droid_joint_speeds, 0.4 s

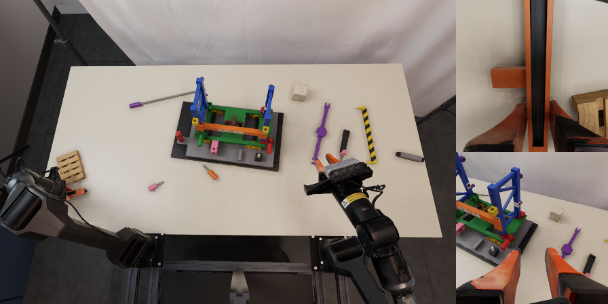R joints 19 35 -36 -2 36 2, 219 -229 291, 83 23 -50, 29 -96 4, 28. L joints 68 118 -67 2 45 -45, 176 606 15, 0 0 -100, 97 23 0, 20. Camera 2 -3 980, 33 3 -94, 2 -100 -3

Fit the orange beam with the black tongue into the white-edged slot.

[0.00, 0.00, 0.00, 0.00, 0.00, 0.00, 0.72, -0.15, -0.24, -0.08, 0.04, 0.19, 0.09, 1.00]
